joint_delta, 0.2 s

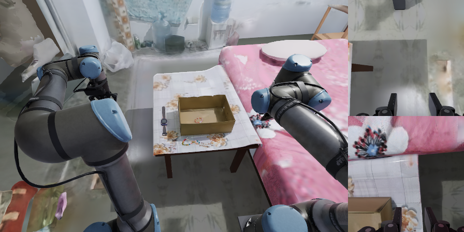R joints -84 -76 -115 -71 89 100, 433 -401 270, 13 -3 -99, -99 7 -13, 32. L joints -73 -110 -78 -95 93 197, 577 359 242, -26 0 -97, 1 100 0, 44. Camera -109 42 909, 68 -3 -74, -8 -100 -3

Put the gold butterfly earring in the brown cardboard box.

R568457426622477430501 L500500500500500500501
